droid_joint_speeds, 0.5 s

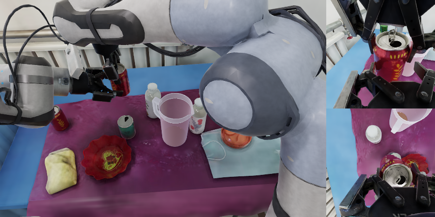R joints 29 23 13 -84 -10 102 -46, 520 91 298, 0 -12 -99, -100 0 0, 67. L joints 9 -4 -13 -142 -89 124 -48, 509 93 265, 30 -85 -43, -95 -33 0, 88. Camera -70 -38 818, 64 -2 -77, -6 -100 -2

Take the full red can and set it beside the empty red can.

[0.01, 0.00, -0.01, 0.00, 0.00, 0.00, 0.00, 0.69, 0.00, 0.01, 0.00, 0.00, -0.01, -0.01, 0.00, 0.00]
